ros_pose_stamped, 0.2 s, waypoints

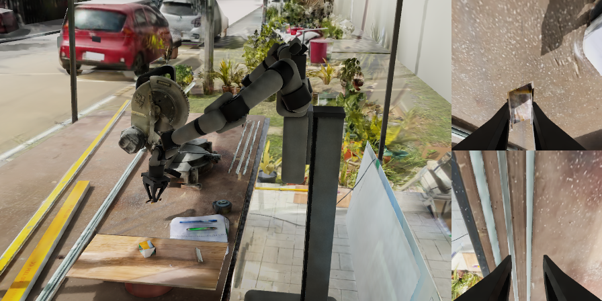R 271 -585 129, 0 -14 -99, 100 -1 1, 29. L 501 265 85, 11 14 -98, -80 59 -1, 20. Camera 12 1789 853, 13 -93 -34, -99 -14 0
right_pose: {position: {x: 0.2710, y: -0.5846, z: 0.1293}, orientation: {x: 0.707, y: 0.703, z: -0.048, w: 0.051}}
right_gripper: {position: 0.0294}
left_pose: {position: {x: 0.5010, y: 0.2654, z: 0.0854}, orientation: {x: -0.449, y: 0.889, z: 0.037, w: 0.080}}
left_gripper: {position: 0.0204}

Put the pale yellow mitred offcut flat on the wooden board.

right_pose: {position: {x: 0.2711, y: -0.5846, z: 0.1293}, orientation: {x: 0.707, y: 0.704, z: -0.048, w: 0.051}}
right_gripper: {position: 0.0299}
left_pose: {position: {x: 0.4932, y: 0.2805, z: 0.0882}, orientation: {x: -0.458, y: 0.885, z: 0.039, w: 0.077}}
left_gripper: {position: 0.0000}
